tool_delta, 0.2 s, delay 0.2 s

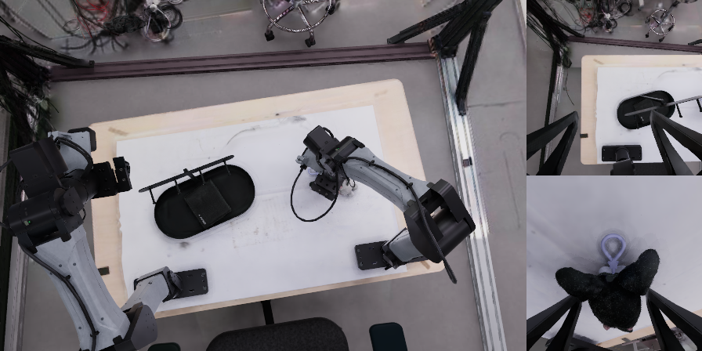R 191 1009 184, 6 100 -3, 51 0 86, 86. L -337 732 151, -5 89 46, 99 -2 16, 98. Camera 1040, 0 98 19, 100 0 0

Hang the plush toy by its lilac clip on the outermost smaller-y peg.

R495499506501497499501
